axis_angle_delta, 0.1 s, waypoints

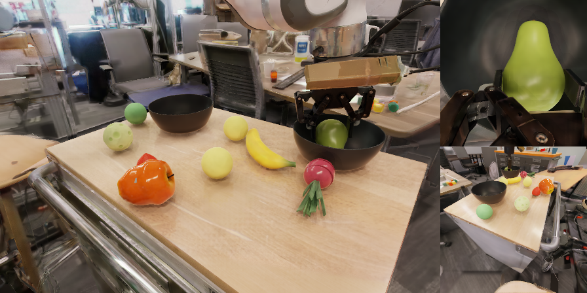R 740 -241 45, 13 -7 -99, -48 87 -13, 66. Camera 207 -385 292, 68 57 -47, 63 -78 -3

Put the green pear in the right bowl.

position: 1.1 0.3 -0.6; rotation: 0.32 -0.95 -0.02 1.5; gripper: 7.0
